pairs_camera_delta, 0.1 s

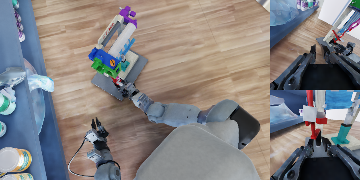R -105 -52 1404, -72 -56 41, 67 -72 20, 26. L -190 141 1245, -28 -69 67, 82 -53 -21, 17. Camera 1433, 0 -27 -96

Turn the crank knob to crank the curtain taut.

R: position x=-1 y=-2 z=-1 rotation rx=+0.0 ry=-0.1 rz=+0.0 grip=+1 | L: position x=+0 y=+0 z=+0 rotation rx=+0.0 ry=+0.1 rz=+0.0 grip=-1
